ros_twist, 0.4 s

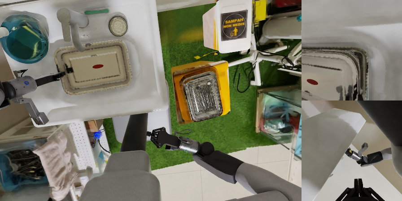R 132 -95 88, 41 91 0, -65 29 70, 0. L 410 250 17, 3 -29 -96, -4 96 -29, 19. Camera 508 -149 747, -33 4 -94, -10 -99 -1

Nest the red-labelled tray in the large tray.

right_twist: {linear: {x: 0.000, y: 0.000, z: 0.000}, angular: {x: 0.00, y: 0.00, z: 0.00}}
right_gripper: {position: 0.000}
left_twist: {linear: {x: -0.002, y: 0.014, z: -0.003}, angular: {x: 0.25, y: 0.01, z: 0.01}}
left_gripper: {position: 0.019}
